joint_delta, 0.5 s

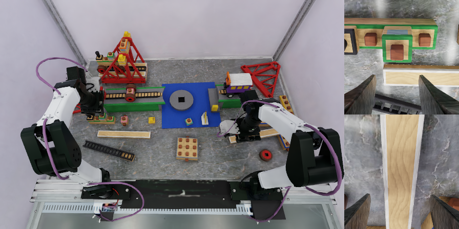R joints 7 85 49 -55 -2 -90, 232 -308 49, -1 3 -100, 99 13 0, 56. L joints 13 91 70 -49 4 12, 320 371 108, 35 0 -94, -1 -100 -1, 39. Camera -110 4 850, 49 3 -87, 1 -100 -3

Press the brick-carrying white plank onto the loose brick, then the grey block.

R501529478542498500501 L500500500500500500499
